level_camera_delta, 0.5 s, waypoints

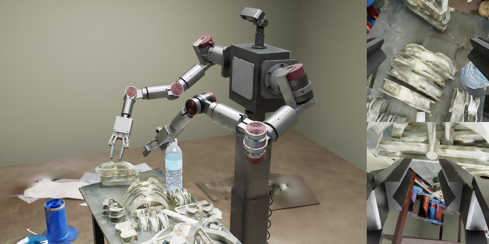R -324 831 1790, -17 74 -65, 98 16 -7, 27. L -130 713 1584, -48 73 48, 71 0 70, 81. Camera 966, 0 34 94, 100 0 0

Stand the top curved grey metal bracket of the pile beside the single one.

R501516498500501500499 L500500500500500500502
